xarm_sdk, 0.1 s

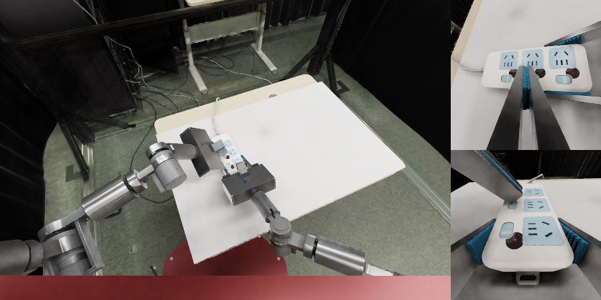R 429 -28 16, 83 36 -43, 40 -92 0, 69. L 457 8 47, 46 -49 -74, -86 -45 -23, 0. Base. Camera 62 0 687, 53 0 -85, 0 -100 0
right.set_servo_cartesian([428.9, -27.8, 16.1, -179.8, -64.4, 23.1])
right.set_gripper_position(791)
left.set_servo_cartesian([456.7, 7.6, 47.0, -162.9, -39.1, -73.2])
left.set_gripper_position(0)
base.move(0.0, 0.0, 0.0)

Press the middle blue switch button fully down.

right.set_servo_cartesian([428.8, -27.9, 15.8, -180.4, -64.4, 23.8])
right.set_gripper_position(850)
left.set_servo_cartesian([458.2, 5.4, 61.5, -162.4, -39.8, -73.6])
